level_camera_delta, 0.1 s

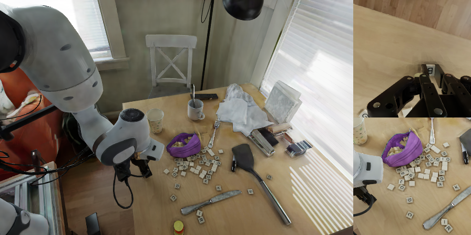R -128 709 385, 0 100 0, -52 0 85, 17. Camera 723, 1 70 72, 100 -1 0

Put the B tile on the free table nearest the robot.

R502500501500500500483
